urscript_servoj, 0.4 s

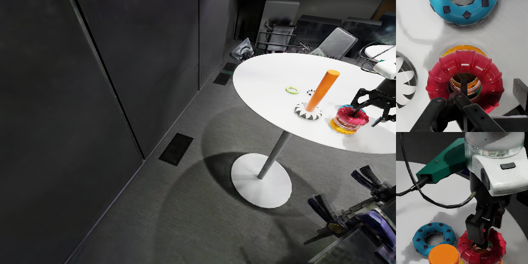R joints -61 20 30 -143 -29 158 -112, 413 -204 67, 0 0 -100, -95 -30 0, 61. Camera 282 521 452, 62 -29 -73, -42 -91 0
servoj([-1.0630, 0.3545, 0.5238, -2.5005, -0.4977, 2.7653, -1.9606])
rq_move(79)

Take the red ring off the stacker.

servoj([-1.0621, 0.3552, 0.5209, -2.5032, -0.5024, 2.7684, -1.9578])
rq_move(206)
